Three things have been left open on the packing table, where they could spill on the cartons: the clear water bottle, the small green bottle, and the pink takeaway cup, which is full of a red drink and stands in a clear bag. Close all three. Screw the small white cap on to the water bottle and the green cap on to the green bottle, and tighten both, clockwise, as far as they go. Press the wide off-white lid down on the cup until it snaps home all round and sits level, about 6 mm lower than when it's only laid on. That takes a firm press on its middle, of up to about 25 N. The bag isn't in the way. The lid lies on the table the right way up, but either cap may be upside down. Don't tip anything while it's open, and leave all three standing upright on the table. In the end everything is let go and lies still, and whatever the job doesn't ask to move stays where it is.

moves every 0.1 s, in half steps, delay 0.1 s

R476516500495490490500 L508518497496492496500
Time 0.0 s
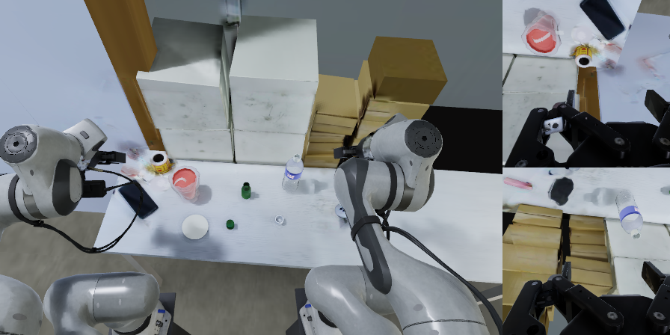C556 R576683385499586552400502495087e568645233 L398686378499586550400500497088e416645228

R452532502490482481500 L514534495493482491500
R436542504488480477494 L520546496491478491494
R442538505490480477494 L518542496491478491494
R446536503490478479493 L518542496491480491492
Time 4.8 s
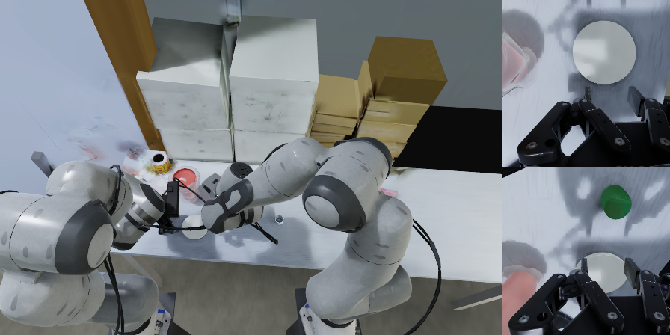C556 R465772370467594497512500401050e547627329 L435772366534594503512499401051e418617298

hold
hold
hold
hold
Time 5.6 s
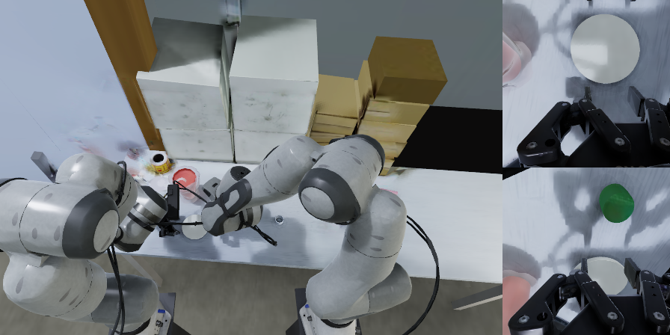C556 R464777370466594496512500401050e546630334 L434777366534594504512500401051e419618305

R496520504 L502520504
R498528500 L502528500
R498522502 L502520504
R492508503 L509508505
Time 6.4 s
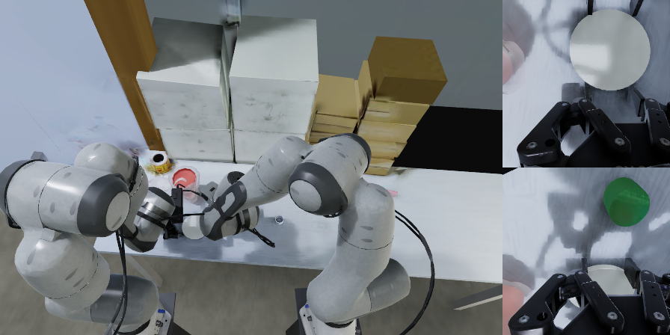C556 R462783370466594496512500401050e542634339 L437782367534594504512500401051e420621315

R486500499 L514502503
R488500499 L514502501
R488500497 L514500503
R490498497 L514500503
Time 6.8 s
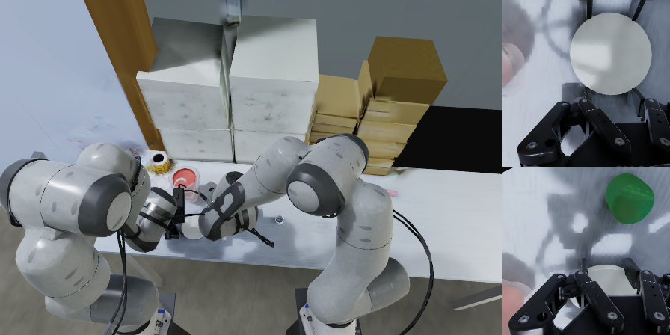C556 R461783370466594496512500401050e541635339 L437783367533594505513501401051e421621315

R490498497 L514500503
R490498497 L514500503
R490498497 L512498503
R490498497 L512498503
R490498497 L512498503
R490498497 L512498503
R493462487 L517462490
R496426474 L518426480
R497396468 L520396472
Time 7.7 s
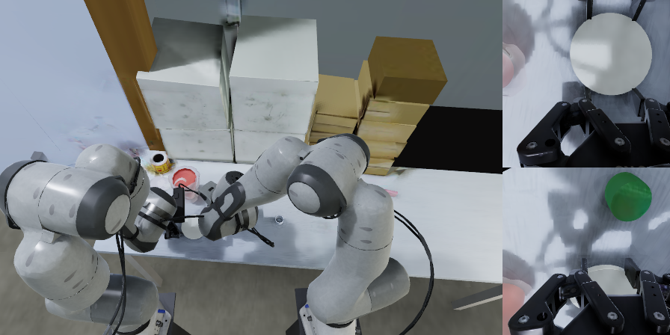C556 R461780369466594496512500401050e542633336 L438779366532594505513501401051e421620310

R495398468 L518398472
R484408495 L508410499
R475410516 L500412520
R465418539 L488420545
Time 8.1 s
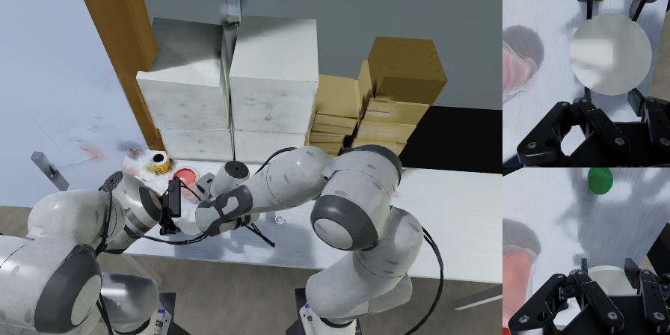C556 R462760367467594497511501401050e549622319 L438760364533594506513502401051e418617279

R460430550 L483430556
R457442560 L480440566
R455444562 L480442566
R469466533 L491466539
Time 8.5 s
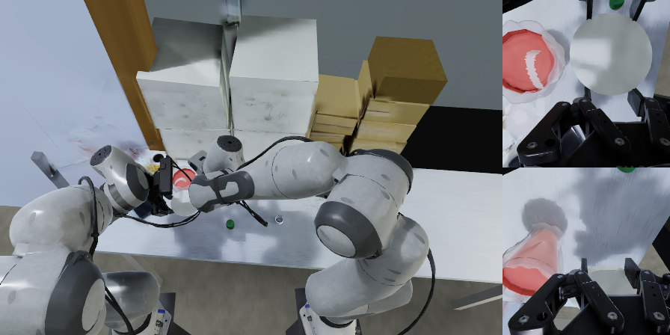C556 R456747379466594497512501401050e550621316 L432746375533594506513501401051e420618274

R482488506 L505488512
R489504489 L514504495
R487498493 L512498499
R488496495 L512496501
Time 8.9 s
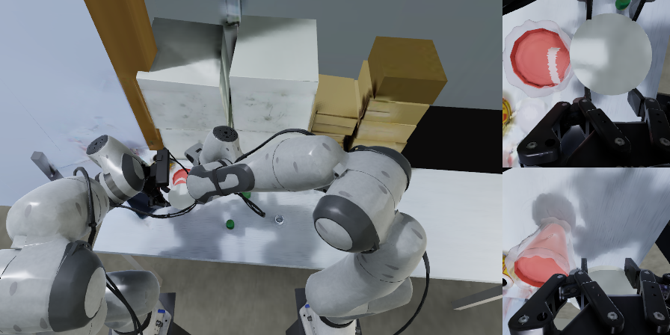C556 R454744382467594496512500401050e550622318 L431744379533594505512500401051e420618277

R488496495 L512496501
R488496495 L512496501
R488496495 L512496501
R484498524 L509498529
R480500550 L505500556
R478502570 L503504576
R478504566 L502506572
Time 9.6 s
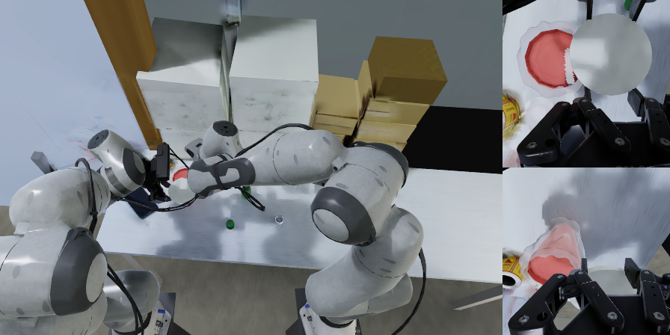C556 R454745389466594497512500401050e550624323 L430744386533594505513501401051e419617283

R477498560 L502500566
R479498552 L503500558
R481500536 L506502542
R484506526 L509508531
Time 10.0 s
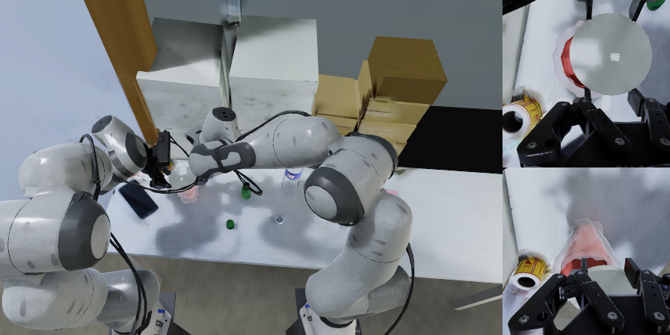C556 R452746403466594496512500401050e550629333 L428745399533594505513501401051e417617298

R484510520 L508510525
R483508514 L508510519
R484512505 L509514511
R486512497 L510514503
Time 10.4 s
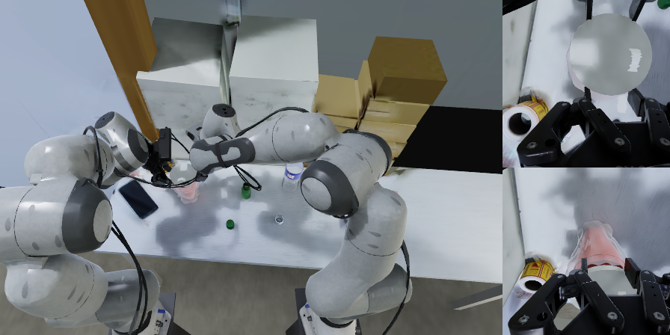C556 R452748406467594496512500401050e549631337 L428747403533594505513500401051e416618303

R486514497 L510516503
R488508499 L512510503
R488506497 L512508503
R488508497 L512508503
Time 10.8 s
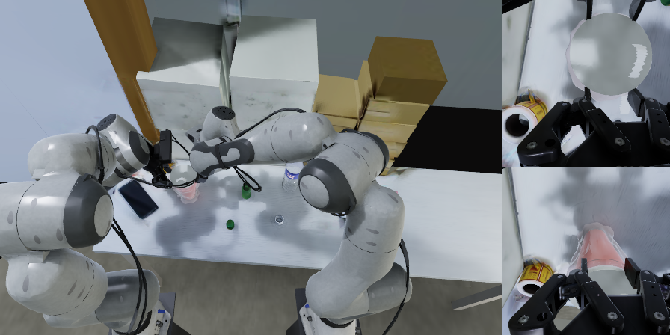C556 R452750406467594496512500401050e548632339 L428750403533594504513500401051e415618306

R488514497 L512514503
R488514497 L512514503
R488506497 L512506503
R488500495 L512500501
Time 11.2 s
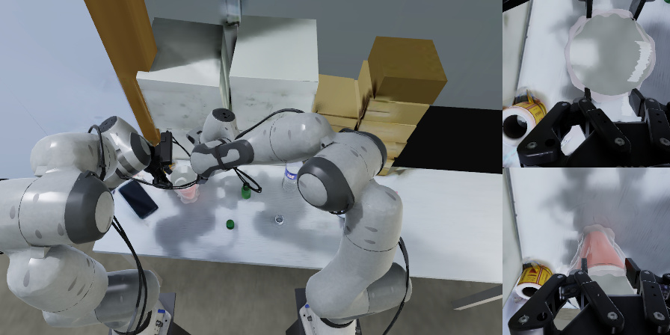C556 R452753406467594496512500401050e548633340 L428752403533594504513500401051e415619307

R488500495 L512500501
R488500495 L512500501
R488500497 L514498503
R490500497 L514498503
R488500497 L514498503
R488500497 L514498503
R496500496 L506498501
R504500498 L498498500
R516498501 L486496499
R526496502 L474494496
R526460504 L459466494
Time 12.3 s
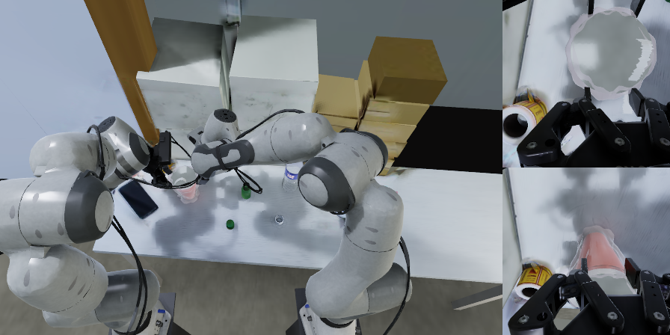C556 R453753406466594496512500401050e549632338 L426752403534594505513500401051e415619306

R516426499 L453438490
R497436494499498494490 L475448488503494488500
R487476493501498490490 L501484486508484477500
R478510498501500488483 L517514488513480471508
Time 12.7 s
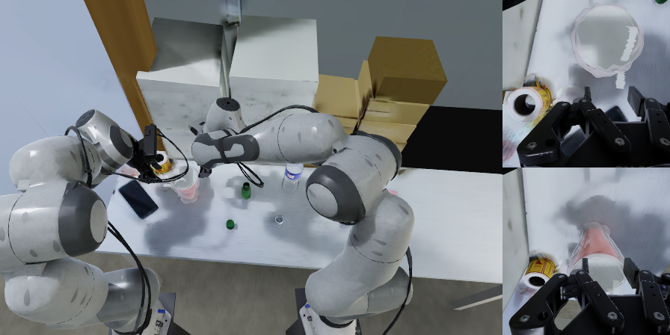C556 R455742406468595496513500401044e551628333 L420743402539592508516501401051e414617299

R478504504503500488491 L515508491516480473508
R482492504503500486483 L515496491515482471512
R482494500501502486491 L515500489513482471505
R480506500501502488482 L515506489514482473509
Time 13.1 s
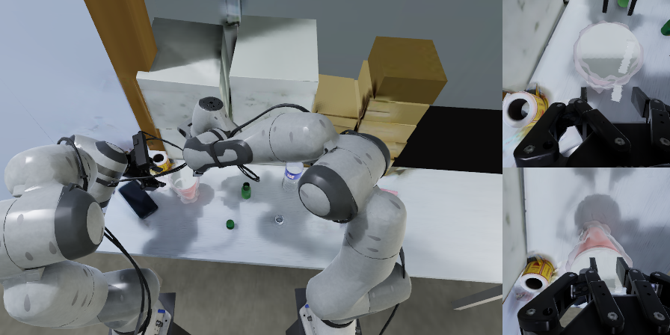C556 R451742405476597497513500401025e547630334 L423745400555581523531506405062e414617297

R480506504501500488491 L515506491514482473500
R480504502503500486483 L517506490514480473508
R480502502503500486491 L517506492513480471500
R476502500503502486489 L517508492514482473505
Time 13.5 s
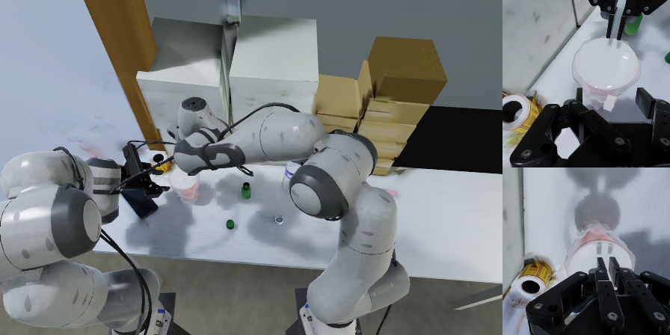C556 R446743405485599498513500401006e542633337 L426746398565565538546506411071e412617297

R474504500501502484500 L517508490514482473500
R472504502502500480500 L513504491514480473500
R474502502502500480500 L513504491514482473500
R486500503503502488500 L508504495511490483500
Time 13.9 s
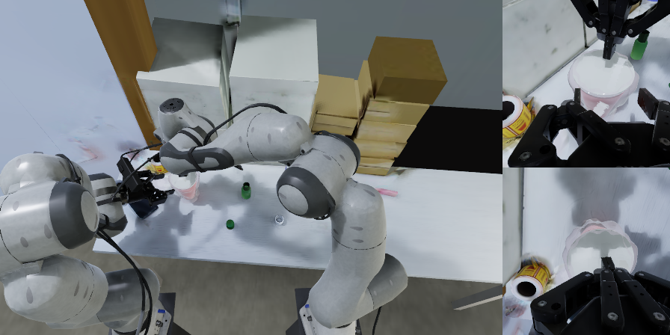C556 R441744404496600499513500401000e536637339 L429747396570548553559504419074e411618300

R494506505 L508504497509490483500
R503514506 L508500497508486481500
R498516504 L507502491509488483500
R498514502 L503504494505494491500
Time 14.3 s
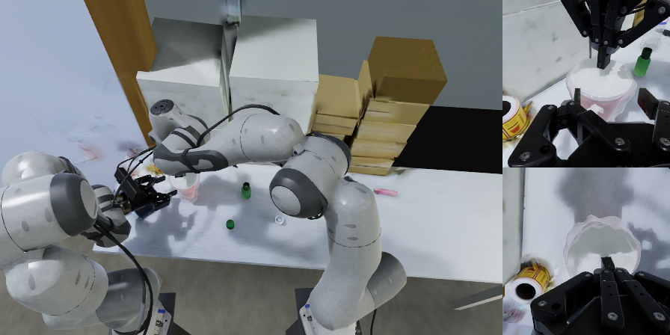C556 R439746404500600500513500401000e533640340 L431748394570534563567500426074e409618304

R500512502
R500508502
R500510502
R500510502
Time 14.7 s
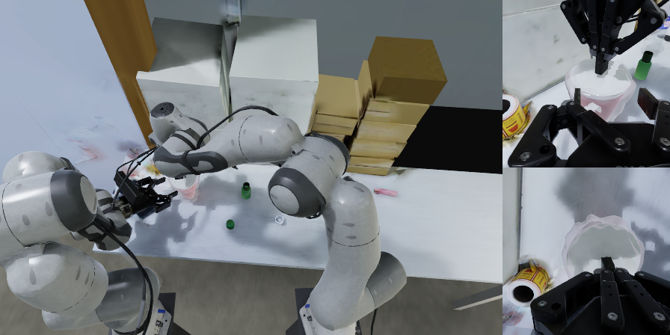C556 R439748404500600500513500401000e533641341 L431747395570532564567500426074e408619306

R502508502
R502504504
R502504504
R502504502
R502504502
R502504502
R500504502
R500504502
R502506502
R502508502
R500512502
R500514502
R500516502
R500518502
R500518502
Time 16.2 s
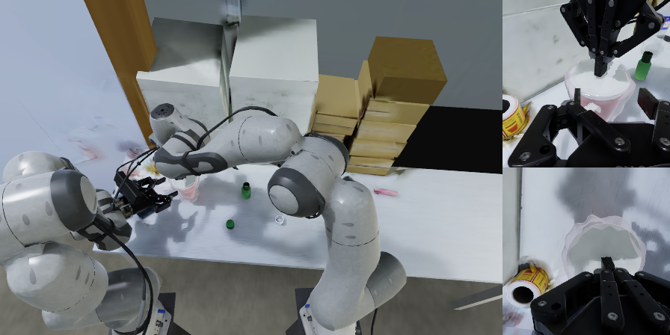C556 R439749404500600500512500401000e533641341 L431747395570532564567500426074e408619306

R502518502
R502516502
R502516502
R502514502
R502514502
R502516502
R502516502
R502518502
R502520502
R502522502
R502524502
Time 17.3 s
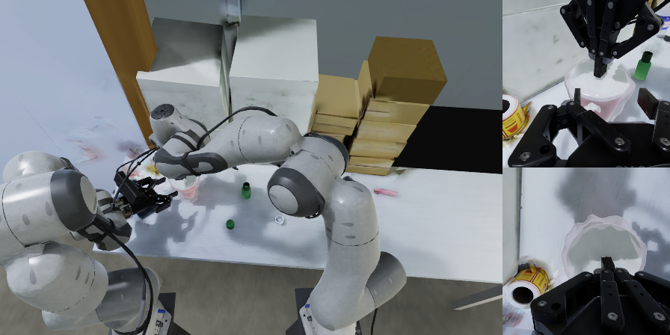C556 R439749404500600500512500401000e532641341 L431747395570532564567500426074e408619306

R502524502
R500500500
hold
R500498500
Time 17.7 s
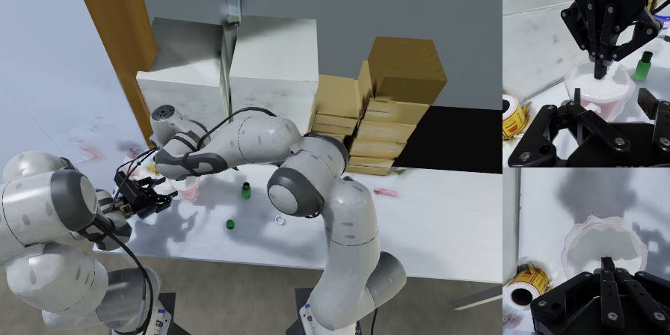C556 R439750404500600500512500401000e533640341 L431747395570532564567500426074e408619306

hold
R500502500
R500504500
R500508500
R500510500
R500510500
R500510500
R500510500
R500510500
R500510500
R500510500
R500510500
R500510500
R500470500
R500430500
R524436482500498500514
R549474462498498498511
R562520454498498500519
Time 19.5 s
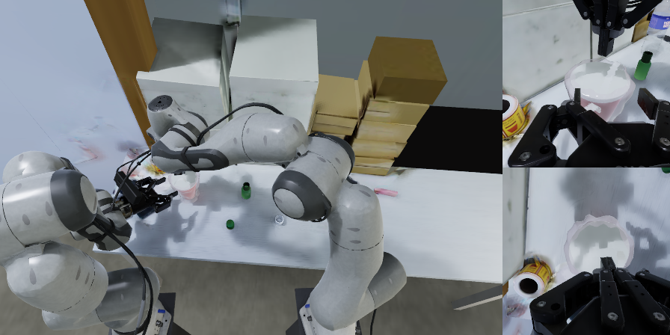C556 R442741402500600501513500401006e535636337 L431747395570532564567500426074e408619306

R557516461500498502510
R555506459500496502518
R554512457500496500510
R549528460500498502518
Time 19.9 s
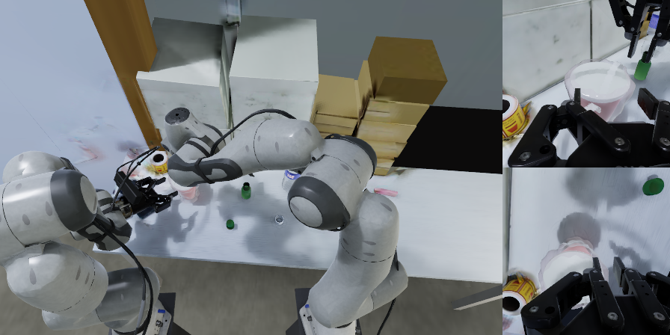C556 R453744394500600500515500401026e542629330 L431747395570532564567500426074e408619306

R547532464500498502509
R547534464500498502517
R545536464500498500509
R543538466500498500516
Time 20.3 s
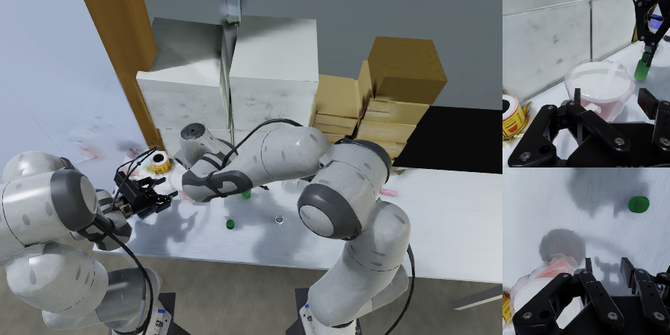C556 R464752386500600500517500401048e545625324 L431747395570532564567500426074e408619306

R543538466500498500508
R545536466500498502508
R545534464500496502500
R526520478
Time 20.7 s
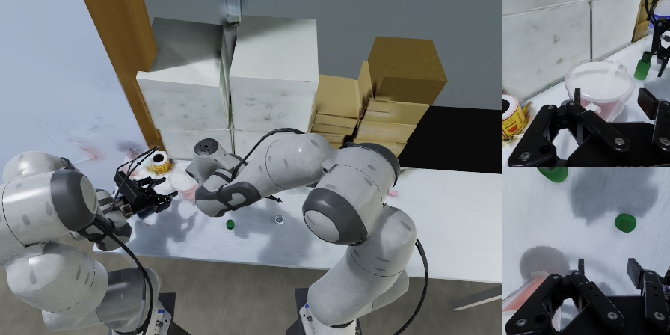C556 R472760379500600500518500402057e547624322 L431747395570532564567500426074e408619306

R522516482
R522516482
R530524477
R517512488
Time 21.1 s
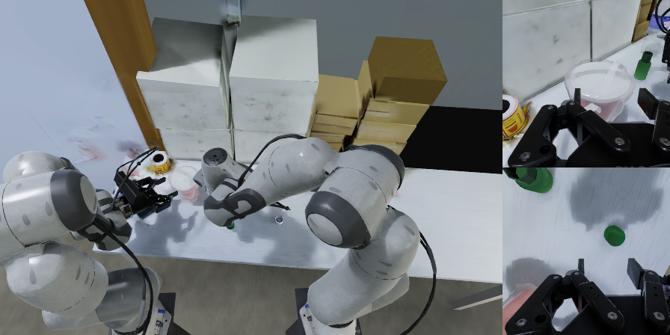C556 R477764375500600500519500402057e548623320 L431747395570532564567500426074e408619306

R511506493500498500500
R513506493
R517512486
R513508491
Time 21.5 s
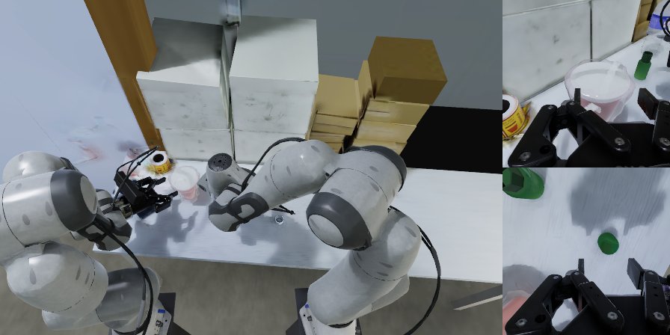C556 R480767373500600500520500402057e548623319 L431747395570532564567500426074e408619306

R511506493
R510504495
R511506493
R510506495502498500500
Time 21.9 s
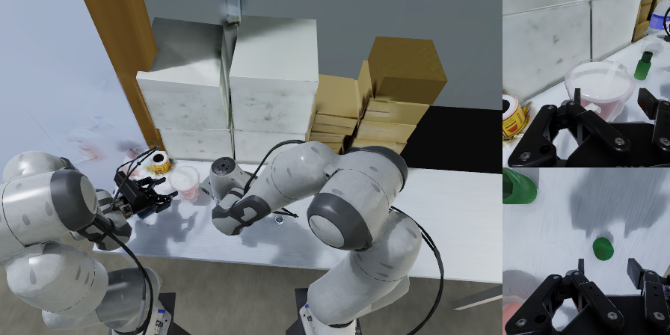C556 R482768371500600500520500402057e549623319 L431747395570532564567500426074e408619306

R508502497
hold
hold
hold
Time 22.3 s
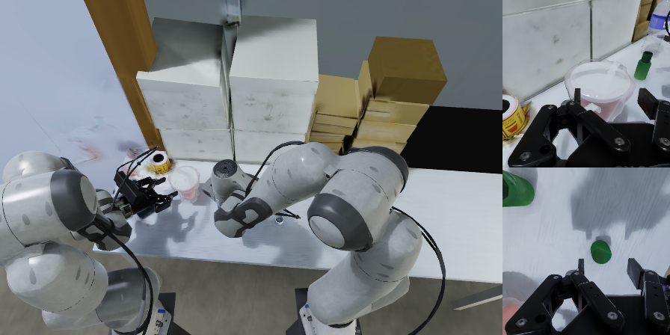C556 R483769370500600501521501402057e548623320 L431747395570532564567500426074e408619306

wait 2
R500520500
R500536500
R496544502
R496528504
R496516502
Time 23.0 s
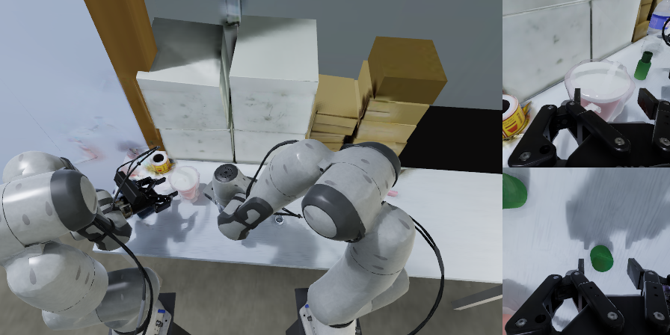C556 R483775370500600500521500402057e547625324 L431747395570532564567500426074e408619306

R496516500
R496522500
R498520502
R498516502
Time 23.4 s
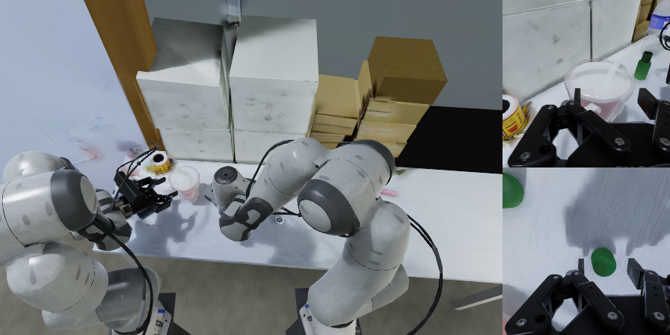C556 R483778370500600500521500402057e546626327 L431747395570532564567500426074e408619306

R496514500
R496516500
R496510502498500500460
R498504502498500500460
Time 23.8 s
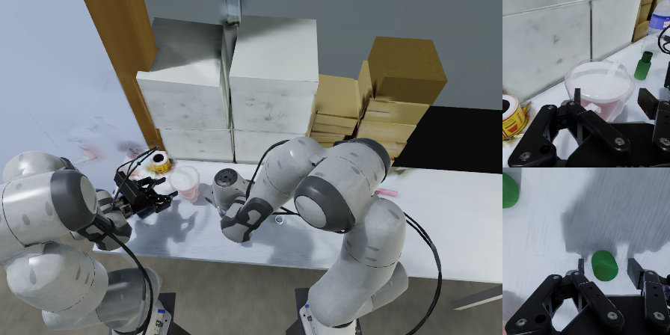C556 R483781370500600500521500402056e545628329 L431747395570532564567500426074e408619306

R498500502500500500460
R498500500500500500460
R498500498500500500463
R498500500500500500468
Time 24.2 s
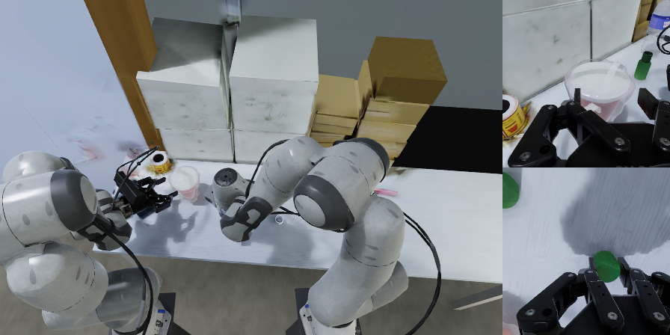C556 R483781371500600500521500402031e545628329 L431747395570532564567500426074e408619306

R498500500500500500468
R498500500500500500468
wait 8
R500460500 L534472495
R500420500 L567444490
R507420511 L581436485
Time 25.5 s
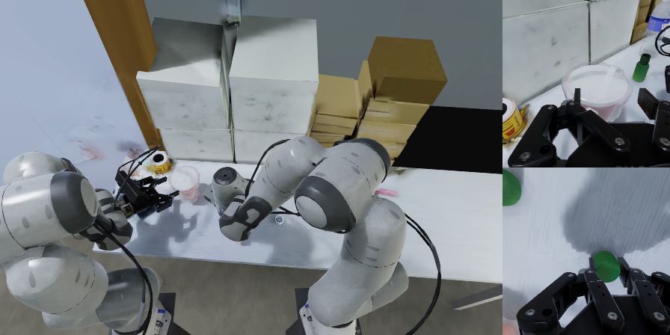C556 R482777371500600500521500402031e545627328 L435744394571532563567500425074e409618303

R512456519 L567452484
R511492529498498502490 L559482485
R509486535 L565496484
R507474532 L562514478
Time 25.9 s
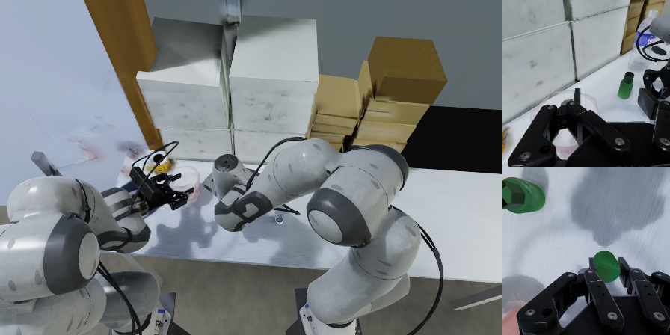C556 R484768377499600500521500402031e549623320 L451736391571532563567500425074e416617286

R506472526500496498490 L556526479
R509476529 L550542479
R511476531 L549548484
R513476531500498502490 L545550488
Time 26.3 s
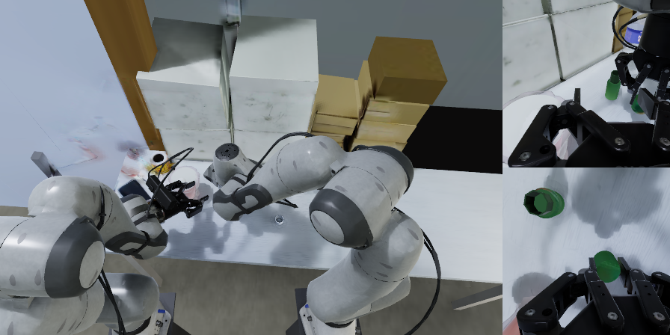C556 R485763382500600500523500403031e551622319 L461742387571532563567500426074e417617290

R515474529 L545550492
R520476526500496500490 L546550498
R524478524498494500490 L547552504
R522480526 L547550512
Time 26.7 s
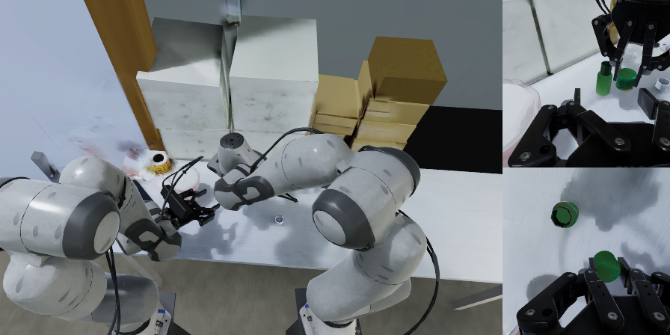C556 R488758387500600500525500403031e552622318 L470752385571532563567500426074e420619306

R519484530500496500490 L550548518
R513486533 L546544526500500502500
R511488533 L545544530
R511490533500496500490 L541540532
